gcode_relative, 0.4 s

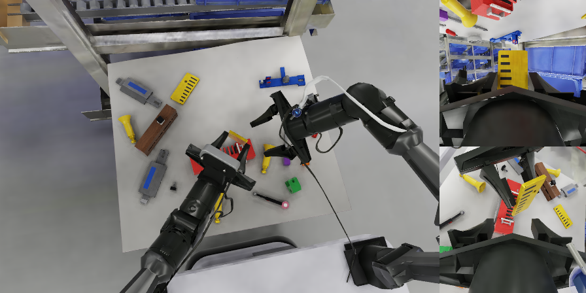R 330 -54 145, 7 68 -73, 90 27 33, 62. L 330 13 139, 74 -60 -32, 65 76 8, 43. Camera 161 84 750, 27 -6 -96, -19 -98 1

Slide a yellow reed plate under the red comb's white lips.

T1 G91 G1 X12.4 Y3.8 Z-41.9 A-6.8 B11.2 C-8.9 S61.9
T2 G91 G1 X3.4 Y3.1 Z-8.7 A-7.5 B12.9 C5.3 S0.0
